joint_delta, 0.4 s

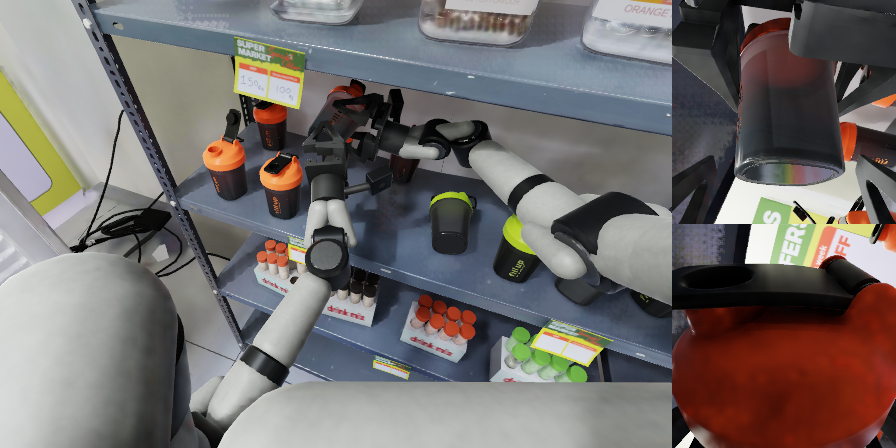R joints -39 8 -20 -55 86 50 -38, 655 53 209, 33 94 13, 31 2 -95, 78. L joints 8 12 -30 -116 -87 31 5, 596 72 193, 97 2 25, 26 -10 -96, 89. Torso joints 688. Base. Camera 63 62 532, 70 -1 -72, 0 -100 1

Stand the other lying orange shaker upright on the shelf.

R502502497494497493500485 L539515495462481498497501 B500500500
